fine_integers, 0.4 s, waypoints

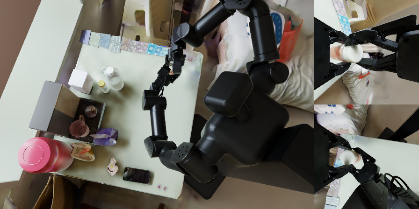R 405 -176 208, 0 -1 -100, 76 65 -1, 59. L 407 -195 157, 9 -90 -42, -99 -10 0, 65. Camera 118 314 1457, 16 -19 -97, -76 -65 0
40488,-17633,20796,-13164,-28522,103,5946,40660,-19510,15690,16118,-14623,10307,6504

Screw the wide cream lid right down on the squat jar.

40488,-17633,20796,-13344,-28436,46,8198,40660,-19510,15490,16174,-14616,10294,2350
